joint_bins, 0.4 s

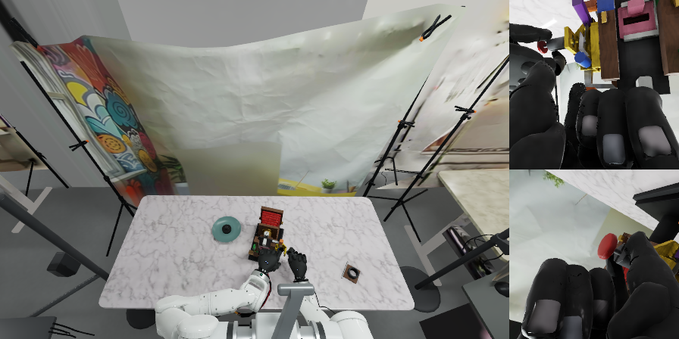R joints -110 -66 61 -103 -101 38 -16, 416 -147 136, 73 33 -59, -66 17 -73, 18, tips 23 -139 206, 32 -151 189, 12 -122 113, 25 -126 115, 25 -115 98. L joints 63 -52 -11 -126 68 52 -13, 356 -59 222, 21 -64 -74, 96 -3 30, 32, tips -16 146 191, -5 178 196, -9 130 109, -4 127 98, 8 126 85. Camera -88 66 1320, 69 -1 -73, -1 -100 1

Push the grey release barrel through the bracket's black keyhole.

130 126 126 129 126 128 130 0 128 128 128 128 128 128 128 128 128 128 128 128 128 128 128 128 128 128 128 128 128 128 85 128 128 128 128 128 128 128 128 128 128 128 128 128 128 128
